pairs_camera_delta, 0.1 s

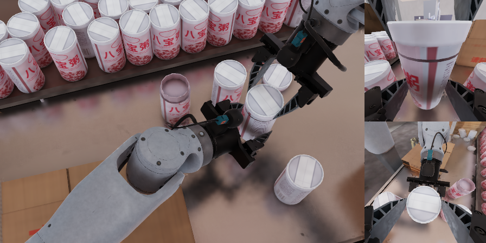R 144 -36 689, -48 68 56, -61 -71 34, 64. L 147 2 776, 76 -27 58, 54 76 -35, 61. Camera 797, 0 -43 -90

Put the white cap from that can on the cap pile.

R: position x=-2 y=-6 z=-10 rotation rx=+0.0 ry=-1.0 rz=-2.1 grip=-40 | L: position x=-2 y=+2 z=+3 rotation rx=-0.3 ry=-0.4 rz=+0.0 grip=-41
